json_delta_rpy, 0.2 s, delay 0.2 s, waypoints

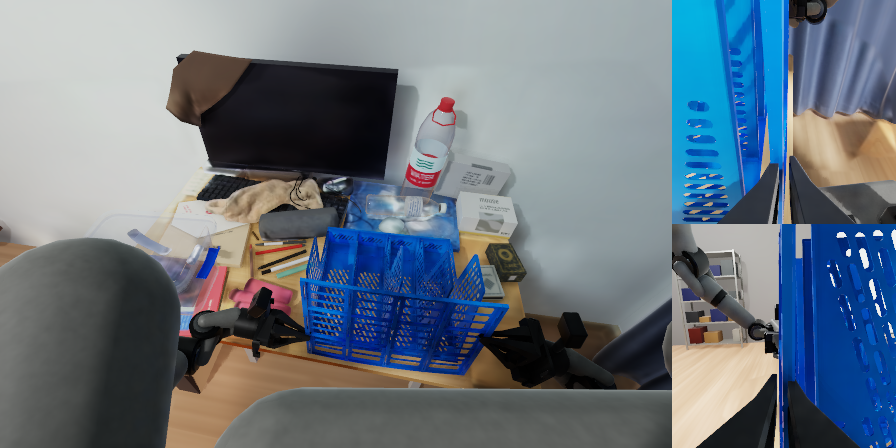R 324 -201 161, 16 95 27, 99 -15 -5, 6. L 366 122 80, -14 -98 -14, -99 14 4, 6. Base. Camera 64 58 709, 70 0 -72, 1 -100 0

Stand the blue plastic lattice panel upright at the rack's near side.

{"right": {"position": {"x": -1.8, "y": 0.5, "z": -0.7}, "rotation": {"roll": 0.4, "pitch": 0.6, "yaw": 0.0}, "grip": 0.00}, "left": {"rotation": {"roll": 0.6, "pitch": 0.6, "yaw": -0.1}, "grip": 0.00}}
